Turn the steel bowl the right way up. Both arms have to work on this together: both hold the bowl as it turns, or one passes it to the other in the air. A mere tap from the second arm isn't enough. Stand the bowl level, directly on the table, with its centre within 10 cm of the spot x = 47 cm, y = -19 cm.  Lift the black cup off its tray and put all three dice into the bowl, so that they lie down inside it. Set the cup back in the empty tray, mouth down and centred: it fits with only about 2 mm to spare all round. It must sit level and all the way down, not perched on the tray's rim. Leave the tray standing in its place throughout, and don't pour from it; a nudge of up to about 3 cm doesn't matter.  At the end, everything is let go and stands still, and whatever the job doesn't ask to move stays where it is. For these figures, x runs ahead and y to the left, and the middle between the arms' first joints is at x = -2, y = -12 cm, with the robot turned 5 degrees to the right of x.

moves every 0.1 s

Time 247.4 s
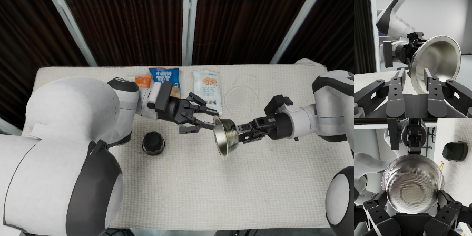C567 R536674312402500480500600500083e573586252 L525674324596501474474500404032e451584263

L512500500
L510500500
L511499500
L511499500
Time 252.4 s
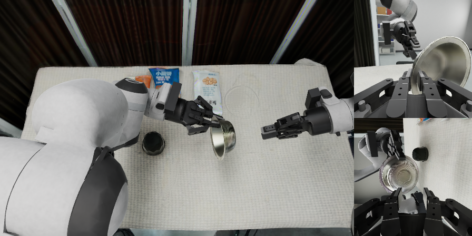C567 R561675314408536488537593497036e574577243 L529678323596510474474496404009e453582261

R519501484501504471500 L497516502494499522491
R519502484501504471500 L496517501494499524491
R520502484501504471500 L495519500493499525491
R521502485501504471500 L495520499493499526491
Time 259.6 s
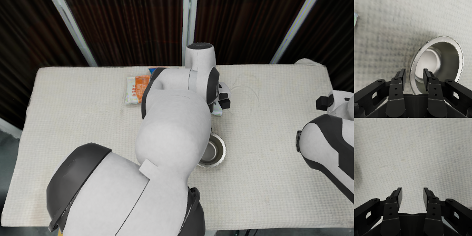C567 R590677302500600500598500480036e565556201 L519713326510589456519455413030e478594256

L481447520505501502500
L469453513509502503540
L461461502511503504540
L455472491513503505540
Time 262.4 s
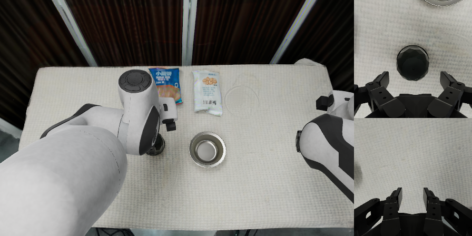C567 R590677302500600500598500480036e565556201 L475700319501600498517498402085e455563232

L501496506503503501500
L501497504
L500499502
hold
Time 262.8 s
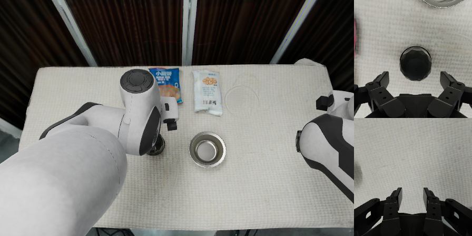C567 R590677302500600500598500480036e565556201 L475699320500600500515500401085e454563232

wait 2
L500502500
L500503500
L500508499
L501512499
L502519499
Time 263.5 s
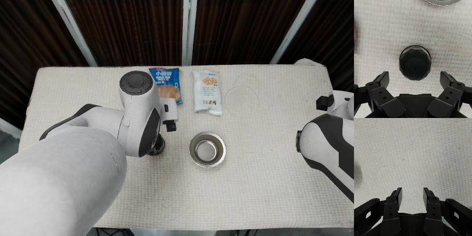C567 R590677302500600500598500480036e565556201 L475700320500600501515501401085e455563232

L503525499
L504529501
L503533502
L501533504
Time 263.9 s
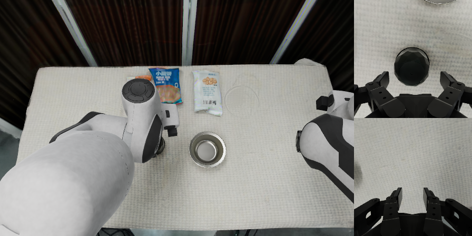C567 R590677302500600500598500480036e565556201 L476705318500600501514501401085e457564233

L500532506
L499525506
L500522507
L501520507
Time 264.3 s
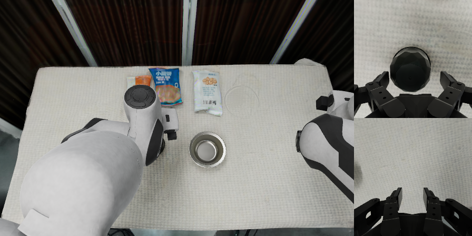C567 R590677302500600500598500480036e565556201 L475710318499600501514501401085e460566236

L502519508
L503518508
L503518508
L503519508
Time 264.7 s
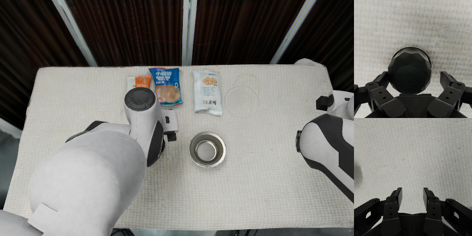C567 R590677302500600500598500480036e565556201 L475712317499600501514501401085e461567237

L503517508
L503516509
L503515509
L503514509
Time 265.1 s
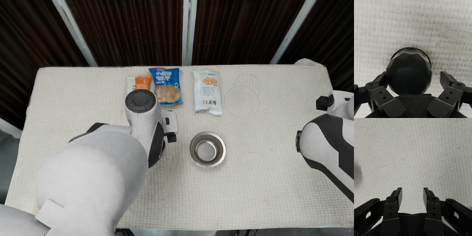C567 R590677302500600500598500480036e565556201 L475714317499600501514501401085e462568238

L503513509
L503512509
L503511509
L503511510
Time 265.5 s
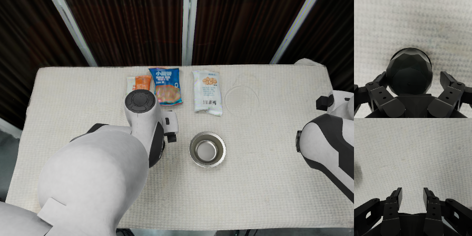C567 R590677302500600500598500480036e565556201 L475714318500600501514501401085e462569239

L502511509
L501509507499499500468
L501505504499500500468
L501501501499500500470
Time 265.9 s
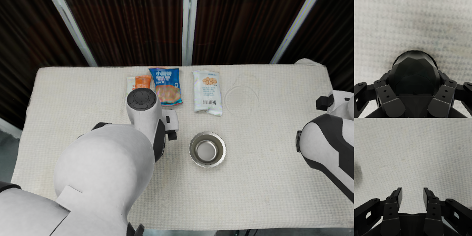C567 R590677302500600500598500480036e565556201 L475717320500600501515501401068e464571242

L501498499499500500485
L500498496499500500486
L500498496499500500486
L500498496499500500486
L500498496
L500498496
L500498497
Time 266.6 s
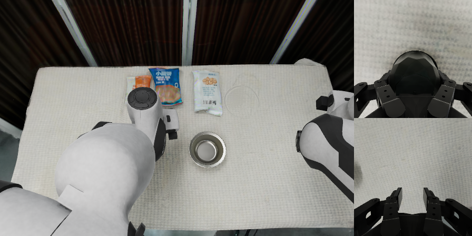C567 R590677302500600500598500480036e565556201 L476717320500600500515500401068e464571242

L500498497
L500498497
L500498497
L500498497
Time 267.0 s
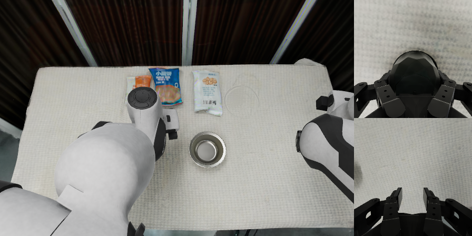C567 R590677302500600500598500480036e565556201 L476717320500600500515500401068e464571242

L500498498
L499498498
L499498498
L499498499
L499498499
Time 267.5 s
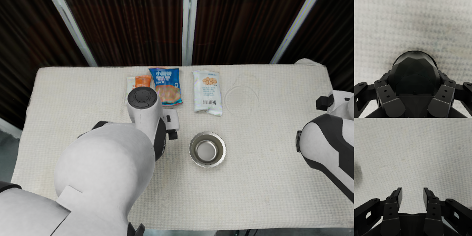C567 R590677302500600500598500480036e565556201 L476717320500600499515499401068e464571242

L499498499
hold
hold
hold
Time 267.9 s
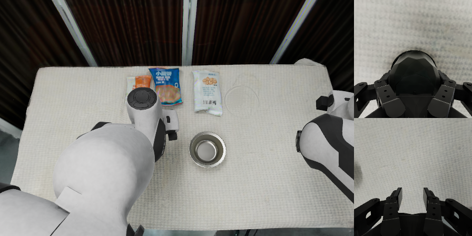C567 R590677302500600500598500480036e565556201 L476717319500600499515499401068e464571241

L500499502
L500499502
hold
hold
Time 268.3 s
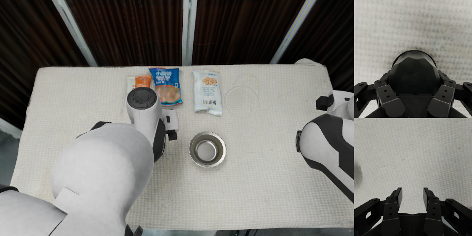C567 R590677302500600500598500480036e565556201 L476717319500600499515499401068e464571241

hold
hold
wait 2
L500500500
L500498499
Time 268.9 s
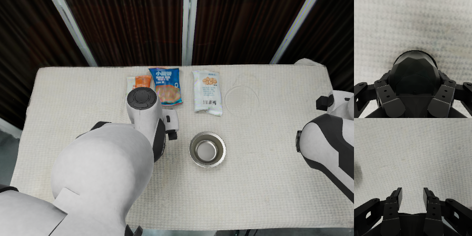C567 R590677302500600500598500480036e565556201 L475717319500600500515500401068e463571241

L499497498
L499493498
L500490498
L500487498
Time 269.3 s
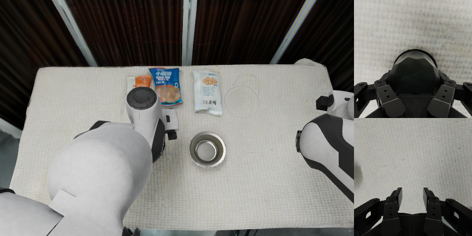C567 R590677302500600500598500480036e565556201 L475715320499600500515501401068e463570240

L501485497
L501477497
L502470497
L500463497
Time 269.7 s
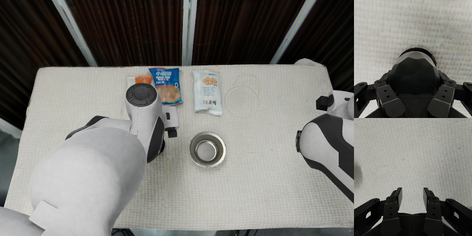C567 R590677302500600500598500480036e565556201 L475710320499600502515502401067e460567237

L498459498
L494463497
L491469495
L491479494
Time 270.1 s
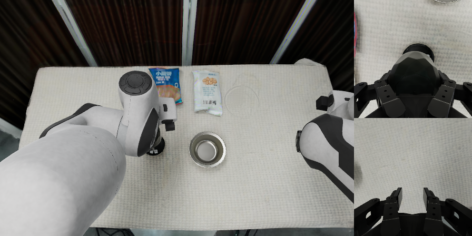C567 R590677302500600500598500480036e565556201 L473699321499600502515502401067e454563232

L493487494
L497493495
L499497496
L501498497
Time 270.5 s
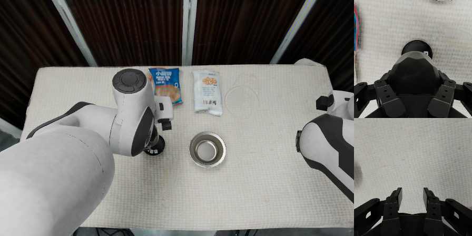C567 R590677302500600500598500480036e565556201 L472697320500600501515501401067e451562230

L501498497
L501498498
L501498498
L501498499
L501497500
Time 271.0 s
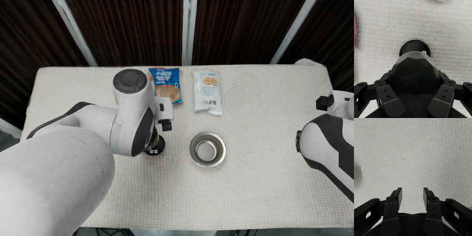C567 R590677302500600500598500480036e565556201 L472697319500600500515500401067e451561230

L500498501
L500498502
L500499502
L500500502
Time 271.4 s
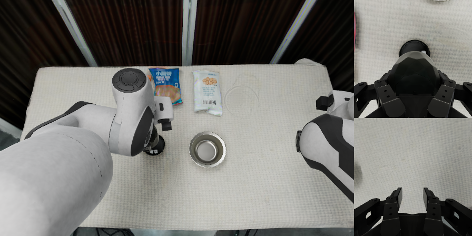C567 R590677302500600500598500480036e565556201 L472697319500600500515500401067e451561230

L500500502
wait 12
R496500500 L496501501
R491501501 L491501500
R479503503 L479500500
R468506504 L468499499
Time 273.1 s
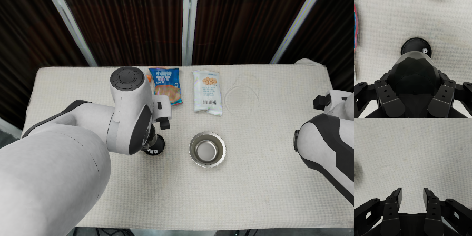C567 R587677302500600500598500481036e564556201 L469696320499600500516500401067e450561230

R458509505500502500500 L458498497
R452512505 L451497495
R453513505500503499500 L452496492
R453515506501503499500 L454493490500501497490
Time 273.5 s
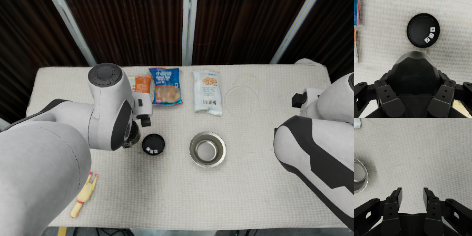C567 R574678304499600499598500481036e563556202 L455697322497600499516500401067e447561231

R454517508501503499500 L456492489500501497490
R454519509501503499500 L456491488501502496490
R466518508501503499500 L469492488501502496490
R465519509501503499500 L468492488501502496490
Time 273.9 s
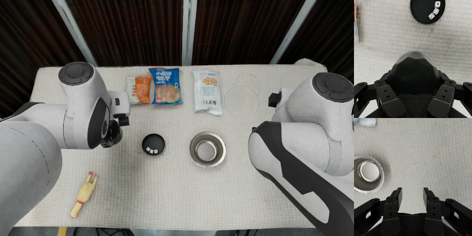C567 R561680305500600499598500480036e560556203 L441695322497600499517500401067e443560230

R463519510501503500500 L467492488501502496490
R457519511501503500500 L461492489501502497490
R465517511 L469493489501502497490
R463517512 L469493489501501496490
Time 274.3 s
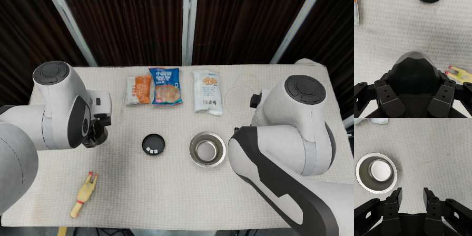C567 R550682306499600500598501479036e558557206 L429694321497600499517500401067e439559229

R462517514500503499500 L471494489501501496490
R456518516500504499500 L467494490501502496490
R464517516500503499500 L475494490501502496490
R461518516 L478494491501502496490
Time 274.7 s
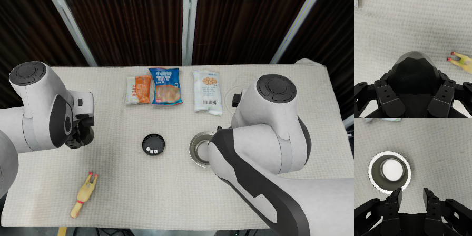C567 R539684307500600499597500477036e555557209 L418693320497600499516500401067e437559229

R460519517501503500500 L482494493501501496490
R455519517501503500500 L483494494501501497490
R462518515501503500500 L488494495501501497490
R460519515 L491494496501501497490
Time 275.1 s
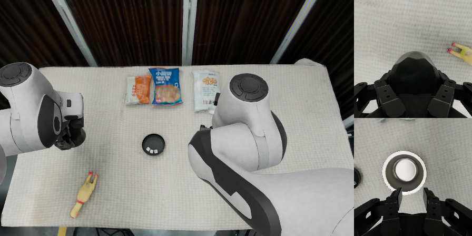C567 R527687309500600499597500476036e552559214 L412693319497600499517499401067e435559229

R458520515500503500500 L494494497501502497490
R454520516500503500500 L495494497501502497490
R461519515501503500500 L497494498501502497490
R459521515 L499494498501501497490
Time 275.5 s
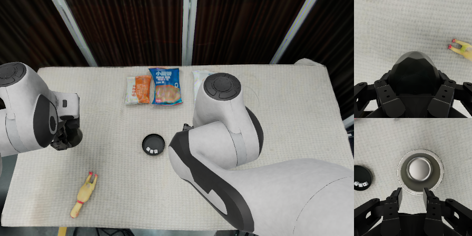C567 R516689311500600499597500475036e548561218 L410693319497600499516499401067e435559229

R458523515501503500500 L501495498501501497490
R454525515500503500500 L502495498501501497490
R462522514 L503495498501501497490
R461525515 L502495498501501497490
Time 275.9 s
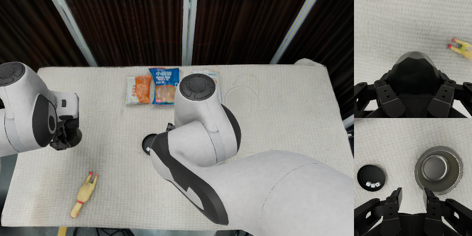C567 R505692313500600499597500474036e543564223 L410693319497600499516499401067e434559229

R460527515501503500500 L503495498501501497490
R455529516501503500500 L503496499501501497490
R463526514 L504498499
R461529514 L504501499
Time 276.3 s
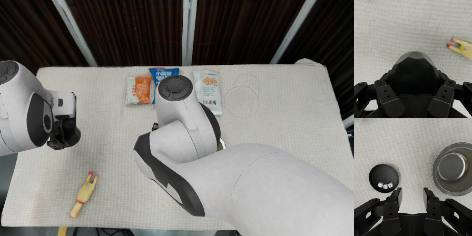C567 R494697314500600499596500473036e539568228 L410691319499600499515500401067e433559227

R463530514 L504503499
R464530514501502500500 L503504498
R468527513 L501504498
R472525513 L500503498
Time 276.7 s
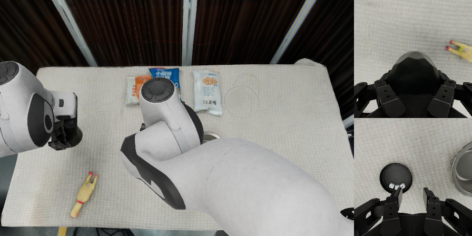C567 R485702316500600499596500472036e534572232 L411691318500600499515499401067e433558227

R476523513 L499502500
R480521512502502499500 L499501501
R482519510 L498501502
R484518509 L498501502
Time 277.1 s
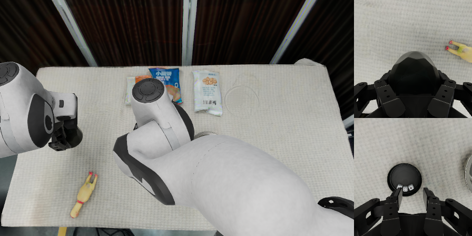C567 R480704317500600499596500471036e531575235 L411691318501600499515499401067e433558227

R487517509 L498501502
R488516509 L498501502
R488516509 L499501501
R488516509
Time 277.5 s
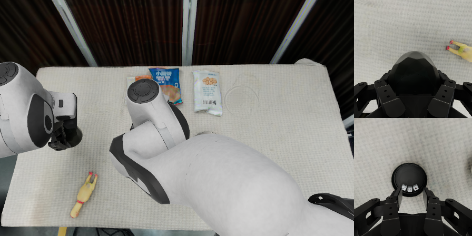C567 R478706317499600499596500471036e530576236 L411691318500600500515500401067e433558227

R491515508
R493514508
R495513507
R496512507
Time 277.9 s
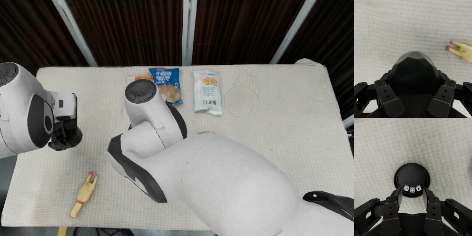C567 R477706318499600499596500471036e529577236 L411691318500600500515500401067e433558227

R497512506
R497512506
R497511506
R497509505
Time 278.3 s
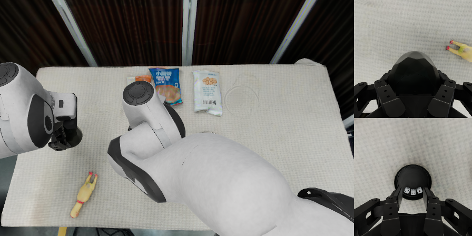C567 R476709319501600500595499470036e528578238 L411691318500600500515500401067e433558227

R498505504
R500501503
R502498501
R502496500
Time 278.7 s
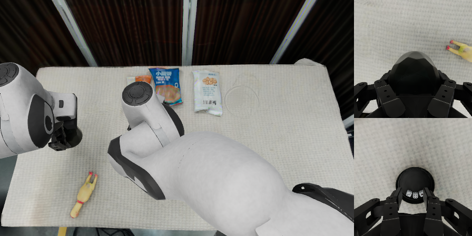C567 R475710320501600500595499470036e528580239 L411692318500600500515500401067e433559227

R502497499
R501497498
R501497497
R501497497
R501497497
R502497498
R502497498
R502498497
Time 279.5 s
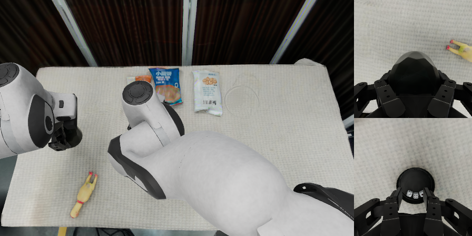C567 R475710320500600500595500470036e528580239 L411692318500600499515499401067e433559227

R502499497
R502500497
R502500497
R502500497
R502500497
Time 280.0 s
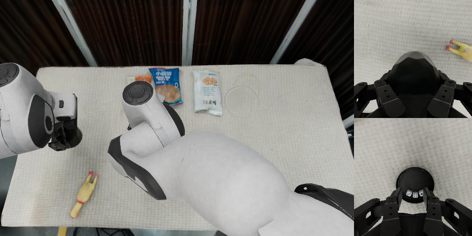C567 R476710320500600500595500470036e528579239 L411692318500600499515499401067e433559227

R501500498
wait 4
R500501501
R500502501
R501505501502499500500
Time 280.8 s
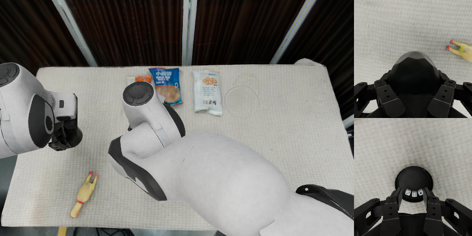C567 R476709319501600500595499470036e528579238 L411692318500600500515500401067e433559227

R501508502503499499500
R501512502504498499500
R501514503504499500500
R500517503504500500500
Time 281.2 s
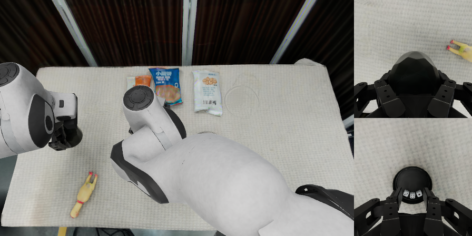C567 R477711319501600502596499473036e528579238 L411692318500600500515500401067e433559227

R499518503
R499516504
R498516505
R498517506
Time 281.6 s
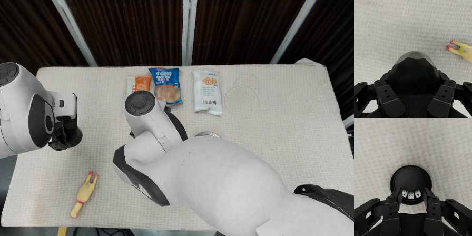C567 R477713318501600503596500473036e528579239 L411692318500600500515500401067e433559227

R497515507
R498515507
R498515507
R498514507
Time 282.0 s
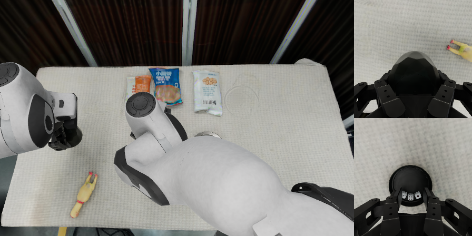C567 R477715318501600503596500473036e528580239 L411692318500600500515500401067e433559227

R497513507
R497512506
R497512507
R497511507
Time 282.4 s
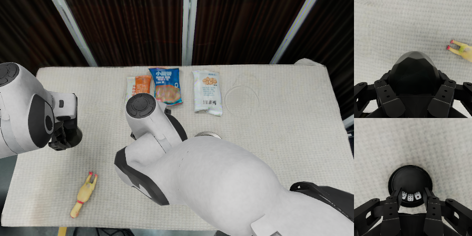C567 R477716318501600503596500473036e527581240 L411692318500600500515500401067e433559227

R497510507
R497510507
R497510507
R498509506
R498507505
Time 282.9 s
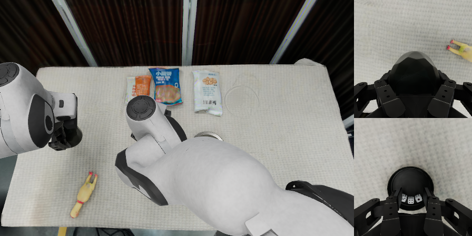C567 R477718318501600504596500472036e527582240 L411692318500600500515500401067e433559227

R498503505
R498500505
R499500504
R500500502
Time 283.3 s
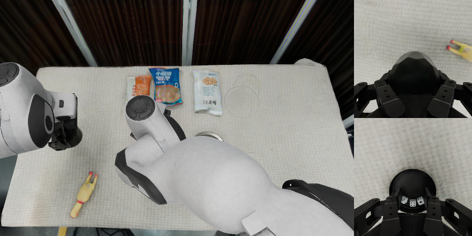C567 R477718319501600505596500472036e526582241 L411692318500600500515500401067e433559227

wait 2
R501500498
R501500498
R501500498
R501500498
R501500498
R501500498
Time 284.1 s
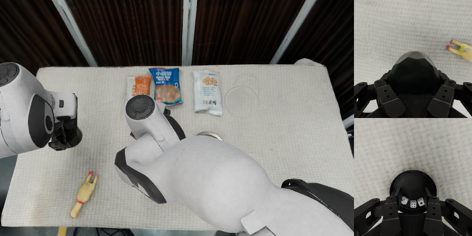C567 R477718320501600505596500472036e526583241 L411692318500600500515500401067e433559227

hold
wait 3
R500500499499500500508
R500500499499500500508
R500500499500500500507
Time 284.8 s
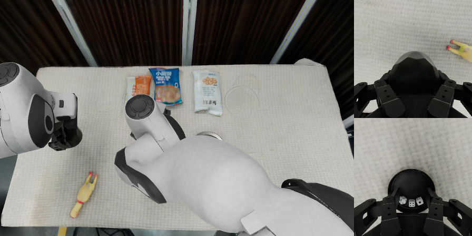C567 R477719319502600504596499472044e526583241 L411692318500600499515499401067e433559227

R499499501
R498498501
R498498501
R498498501
R498498501
R498498501
